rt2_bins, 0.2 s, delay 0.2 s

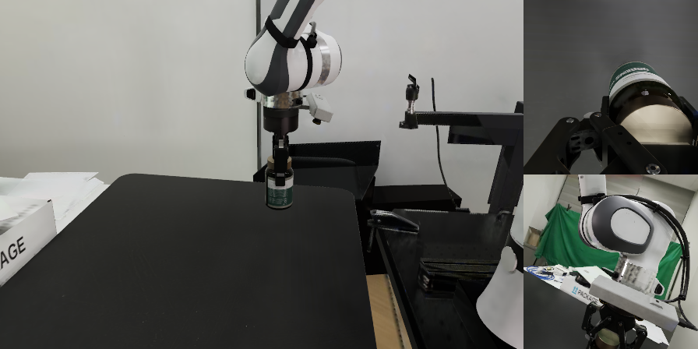R 374 -361 134, 0 0 -100, -3 100 0, 65. Camera 370 485 521, 5 -91 -41, -100 -5 0

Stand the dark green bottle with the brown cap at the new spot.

0 129 139 129 128 128 128 184
